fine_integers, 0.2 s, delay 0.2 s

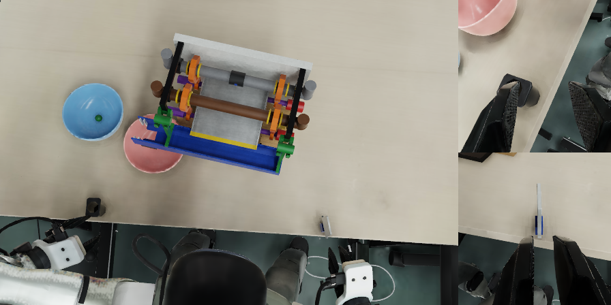R 134 -210 62, 83 27 -48, 29 -96 -4, 16. L 113 277 71, 62 -52 -58, -78 -49 -39, 41. Camera 77 -5 940, 26 3 -97, 13 -99 0
13380,-20985,6184,-25339,-3449,-14909,1566,11278,27652,7098,22397,-15381,13880,4124

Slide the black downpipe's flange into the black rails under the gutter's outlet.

13268,-20829,6267,-25662,-3719,-14879,1576,11204,30315,5811,23264,-11864,13111,4164
